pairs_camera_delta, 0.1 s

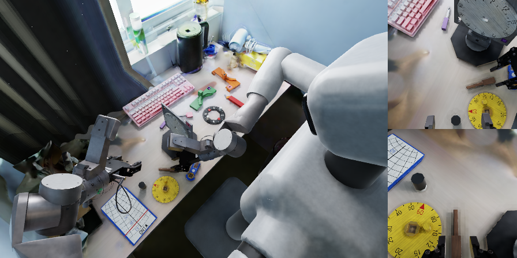R -74 130 752, -71 35 61, 2 -86 52, 29. L -196 98 591, 16 -10 98, 96 23 -13, 57. Camera 798, 0 -52 -85

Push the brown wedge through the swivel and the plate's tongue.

R: position x=+4 y=+5 z=+7 rotation rx=-0.2 ry=+0.1 rz=+0.0 grip=-1 | L: position x=+0 y=+0 z=+0 rotation rx=+0.0 ry=-0.1 rz=+0.0 grip=+1
